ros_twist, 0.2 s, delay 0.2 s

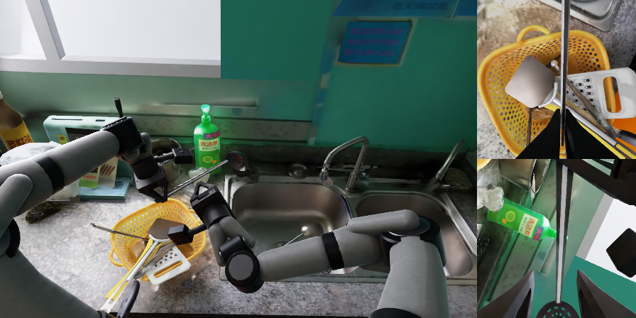R 453 92 413, 92 36 -17, 0 42 91, 38. L 462 197 374, -4 -29 -96, -92 -36 15, 4. Camera -88 23 978, 76 -2 -65, 1 -100 3

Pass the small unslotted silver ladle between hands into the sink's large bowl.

right_twist: {linear: {x: 0.060, y: 0.020, z: -0.018}, angular: {x: -0.01, y: 0.00, z: -0.03}}
right_gripper: {position: 0.000}
left_twist: {linear: {x: -0.002, y: 0.000, z: 0.000}, angular: {x: -0.01, y: 0.01, z: 0.01}}
left_gripper: {position: 0.000}
